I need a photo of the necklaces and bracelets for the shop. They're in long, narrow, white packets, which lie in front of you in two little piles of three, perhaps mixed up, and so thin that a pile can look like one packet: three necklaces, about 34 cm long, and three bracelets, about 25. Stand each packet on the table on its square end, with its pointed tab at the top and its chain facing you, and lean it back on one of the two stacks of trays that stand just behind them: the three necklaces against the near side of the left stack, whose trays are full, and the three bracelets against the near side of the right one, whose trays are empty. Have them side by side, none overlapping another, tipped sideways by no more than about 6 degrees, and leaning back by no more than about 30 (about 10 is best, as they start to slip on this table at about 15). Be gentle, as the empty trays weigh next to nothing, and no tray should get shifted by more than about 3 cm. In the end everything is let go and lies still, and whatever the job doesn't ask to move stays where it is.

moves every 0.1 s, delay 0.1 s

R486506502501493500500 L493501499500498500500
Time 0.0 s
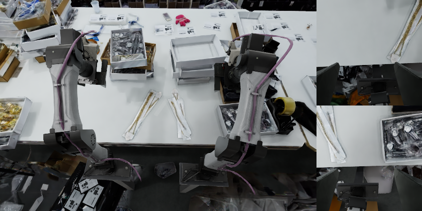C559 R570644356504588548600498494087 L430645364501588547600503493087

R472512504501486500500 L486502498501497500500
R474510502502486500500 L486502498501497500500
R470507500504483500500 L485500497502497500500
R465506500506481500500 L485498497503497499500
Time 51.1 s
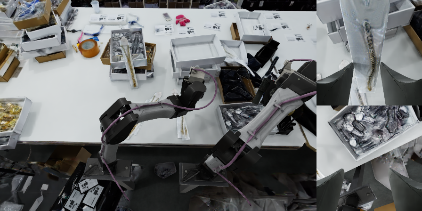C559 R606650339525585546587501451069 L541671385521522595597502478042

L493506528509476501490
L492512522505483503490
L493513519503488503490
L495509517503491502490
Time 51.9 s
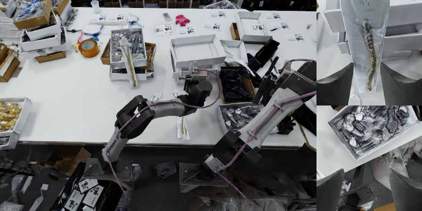C559 R606650339525585546587501451069 L541674395500511599600501500042

L496510514501494502490
L496509513501494502490
L495508511501495502490
L495506508501495502490
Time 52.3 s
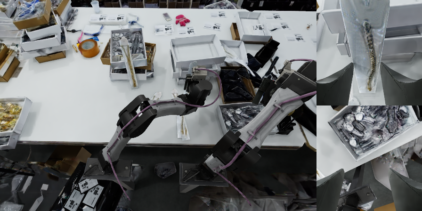C559 R606650339525585546587501451069 L542675397499510599600501501042

L495506507501496502490
L495507506500496502490
L495508506500496502490
L496507506500496502490
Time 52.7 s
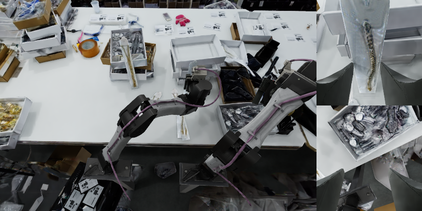C559 R606650339525585546587501451069 L541675398498510600600501502042

L497504503
hold
L500497500
L501498500
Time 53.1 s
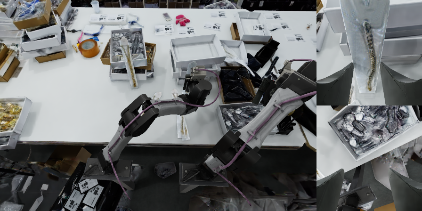C559 R606650339525585546587501451069 L540677399495510599600503505042

hold
hold
hold
L502502508500499500490
L503504515500497500490
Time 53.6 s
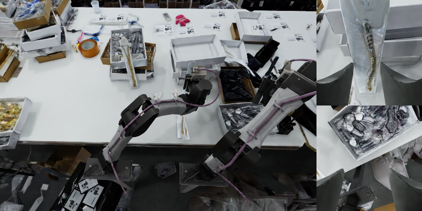C559 R606650339525585546587501451069 L540676400494509599600503505042

L502507521499496500490
L500510523499495501490
L500511517499497500490
L499512510
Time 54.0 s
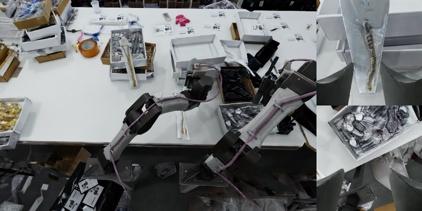C559 R606650339525585546587501451069 L542678406490509599600503509042

L500512503
L501512501
L501510501
L500510500
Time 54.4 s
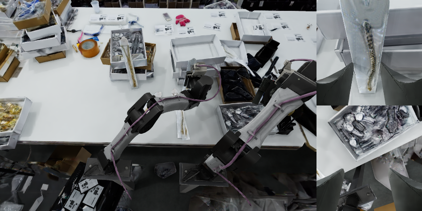C559 R606650339525585546587501451069 L541680408489509599599504510042

L500508500
L500509500
L499509500
L499509499
L500509499
L499509499
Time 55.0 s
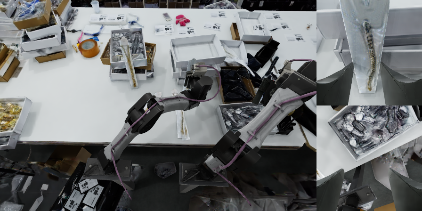C559 R606650339525585546587501451069 L542680408489509599599503510042

L499509499499500500514
L499508499499500501512
L499508499499500501509
L499506500
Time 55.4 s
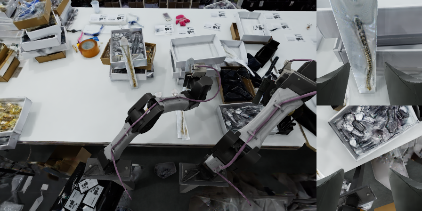C559 R606650339525585546587501451069 L542681408489509599599503511054

L500504500
hold
L497500486496503500500
L495500472493506499500
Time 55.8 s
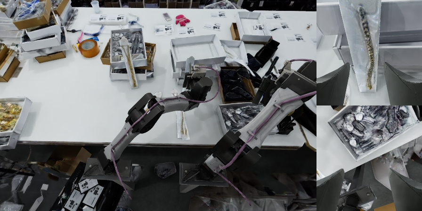C559 R606650339525585546587501451069 L541684407489510599599504511054

L492492466489511498517
L493470469488513491517
L494457469488516487509
L491459470488516487500
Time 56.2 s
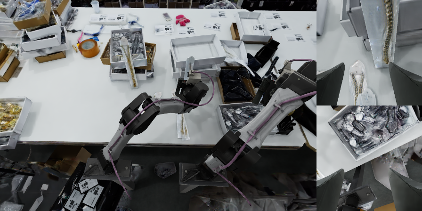C559 R606650339525585546587501451069 L534692399495528596599514501070

L485470469486517490517
L478479472484517494517
L484481482489512494509
R487506504500498500518 L487479484492511494500
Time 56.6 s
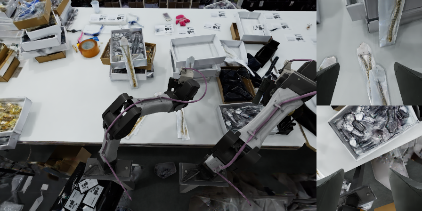C559 R606650339525585546587501451069 L526688390509544589599509486087

R474512508501495499518 L485481481492511496500
R463516510501493499510 L478483479491512498500
R470513507501495500500 L484478486494510497500
R471514507500496500500 L482478485495510498500
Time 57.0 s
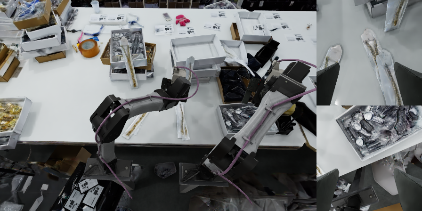C559 R598653341523584549590500457087 L519688385516555582597505477087

R469517509500496500500 L477481482494512499500
R462520511500495501500 L470483480492513501500
R472515507 L478480486495511500500
R473515506500498501500 L480480486496511499500
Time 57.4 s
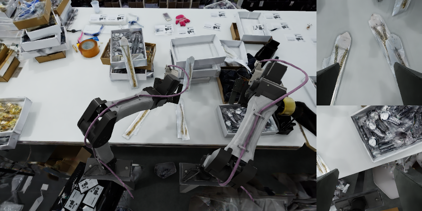C559 R587657345519583552593500464087 L510687381521563574595503470087

R470518509500497500500 L476484482495512501500
R463521510500495500500 L468485480494513502500
R473516506 L478482486497511500500
R474516505500499500500 L478482486498512500500
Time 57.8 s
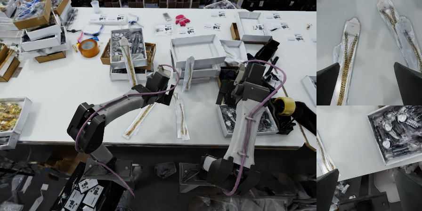C559 R576661349516583554596501471087 L500687377524571566593502463087

R471517508501498499500 L474486484497512501500
R464520509500496500500 L467487482495512502500
R475517506 L478484487498511501500
R475517506500499500500 L479484487499512501500
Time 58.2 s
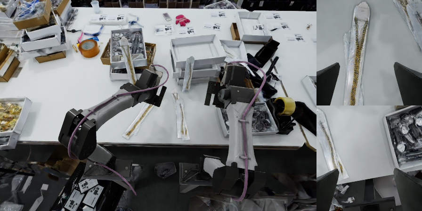C559 R565665352512582556597501478087 L489686373526576559591502458087

R472518508501498499500 L475487485498513501500
R465521509500496499500 L467487484497512502500
R475517506 L477486488499511501500
R476518506499498499500 L492486492502510500500
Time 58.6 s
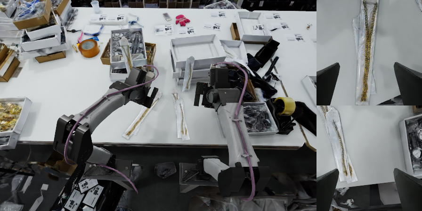C559 R555669355509581559599501484087 L479686370527581552588501453087

R472521509499497499500 L501487494503509499500
R467525510498496499500 L502488495503506499500
R475523507498498499500 L501488495503505499500
R480521505498499498500 L500488496503504499500
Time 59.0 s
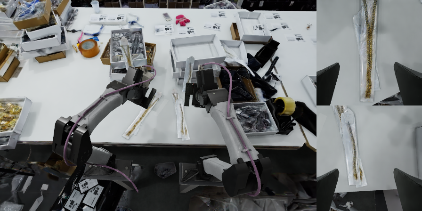C559 R544673359505579561600502490087 L478686369529582550586501448087

R482519505498499498500 L500488496503504499500
R483518505498498498500 L501489498503503499500
R486518504498499498500 L501493499
R489516502 L500496500
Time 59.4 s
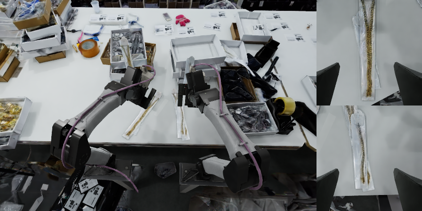C559 R538676361503579562600501494087 L478683368531581550584501446087

R491515502498499498500 L500497500
R492515502498499498500 L501497501
R493515501498499498500 L501497501
R493515501497499498500 L500498502
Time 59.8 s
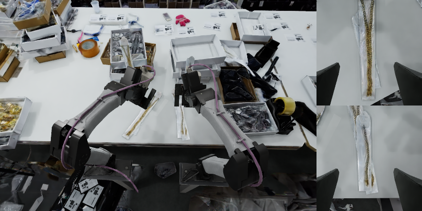C559 R534677362502578562600502495087 L478683367532581550584501445087

R493515501497499498500 L501498501
R494513501498500498500 L501498501
R497511500 L501498501
R499510500 L500498501
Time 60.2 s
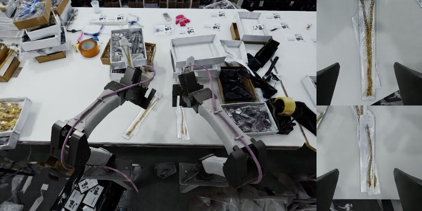C559 R532679362501578562600502496087 L478683367532581550584501445087

R500511499498500498500 L500498501
R500511499498500498500 L501498501
R500511499498500498500 L500498501
R500509499 L500498501
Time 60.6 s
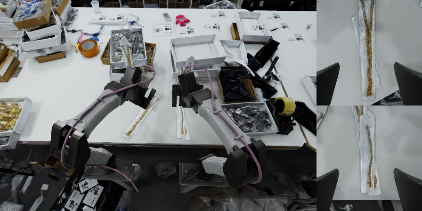C559 R532679362502578562600501496087 L478683367532581550584501445087

R500505500 L500498501
R500502500 L500498501
L500499501
L500499501
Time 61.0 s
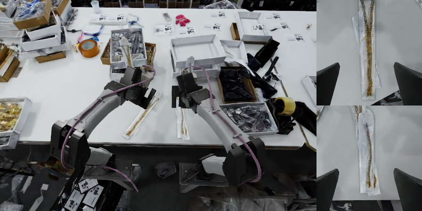C559 R532681362503579561600500496087 L478683368532580550584501445087

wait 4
R500514497492500500500 L500514500494500504500
R500528494484499500500 L500528499487499508500
R500537492478499501500 L500539499482499512500
R497534493477499503500 L499545498479500514500
R497526496479500505500 L500541498480500514500
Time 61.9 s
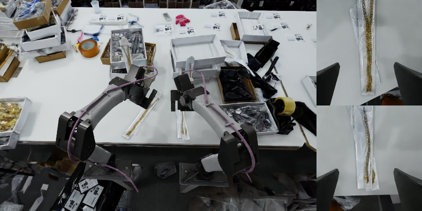C559 R532692359505589545600496497087 L477689367525589539584500445087

R494520500480500506500 L501536500481500513500
R494517502481500506500 L501534499481500514500
R494516503480499505500 L501534498481500514500
R495516503480499505500 L501534498482500514500
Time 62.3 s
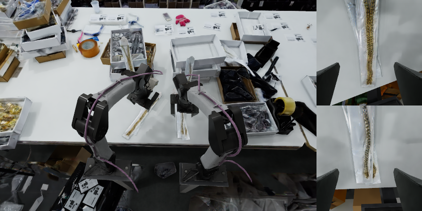C559 R532703357505598519600495496087 L477699367512598518584500446087

R495517504481499506500 L501534497482500514500
R496518505488499506500 L501535497487500510500
R496516506495499505500 L501534497493499506500
R496512505499499505500 L500529496497499504500
